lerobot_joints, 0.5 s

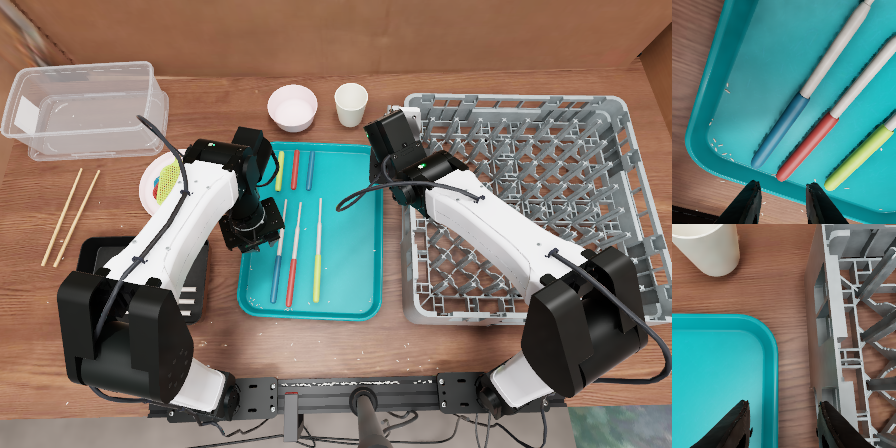R joints 28 104 76 -30 21 27, 437 -85 145, 63 -6 -77, -8 -100 2, 30. L joints -13 101 76 -74 5 -35, 274 172 116, -17 -6 -98, 39 -92 -1, 23. Camera 70 35 793, 33 0 -94, -2 -100 -1
{"right_j1.pos": 28.1, "right_j2.pos": 103.8, "right_j3.pos": 76.1, "right_j4.pos": -29.9, "right_j5.pos": 20.6, "right_j6.pos": 27.0, "right_grip.pos": 32, "left_j1.pos": -13.3, "left_j2.pos": 101.3, "left_j3.pos": 76.5, "left_j4.pos": -73.8, "left_j5.pos": 5.0, "left_j6.pos": -35.5, "left_grip.pos": 25}

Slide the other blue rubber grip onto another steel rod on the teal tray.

{"right_j1.pos": 34.2, "right_j2.pos": 112.7, "right_j3.pos": 82.8, "right_j4.pos": -28.8, "right_j5.pos": 24.9, "right_j6.pos": 33.3, "right_grip.pos": 33, "left_j1.pos": 4.0, "left_j2.pos": 95.2, "left_j3.pos": 67.8, "left_j4.pos": -71.7, "left_j5.pos": 5.5, "left_j6.pos": -35.8, "left_grip.pos": 25}
